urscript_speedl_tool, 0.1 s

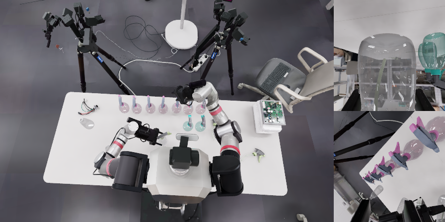R 56 1045 458, -59 78 22, 50 57 -65, 42. L -36 1228 211, 83 52 -21, 25 -1 97, 65. Camera 1386, 0 95 32, 100 0 0

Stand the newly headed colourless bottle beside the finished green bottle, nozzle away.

speedl(in_tool([0.246, 0.082, -0.029, 0.14, 0.22, 1.43]), a=5) # right
rq_move(132) # right
speedl(in_tool([0.000, 0.000, 0.000, 0.00, 0.00, 0.00]), a=5) # left
rq_move(184) # left
